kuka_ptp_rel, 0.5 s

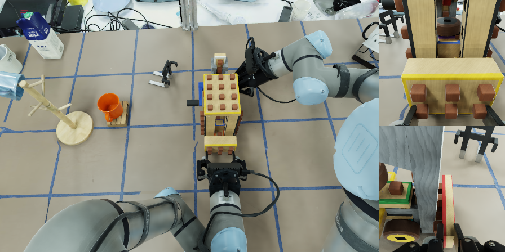R joints 82 -56 98 -132 -45 -99, 659 -135 71, 7 71 -70, 100 -3 7, 16. L joints -142 -132 -121 31 131 -31, 416 -82 69, 87 -2 -50, -3 -100 0, 78. Camera 177 -20 802, 42 4 -91, -2 -100 -5

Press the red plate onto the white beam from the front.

R: PTP_REL {A1 0.10, A2 0.85, A3 -2.39, A4 4.90, A5 -0.34, A6 0.47}
R: GRIP(0.3)
L: GRIP(37.6)
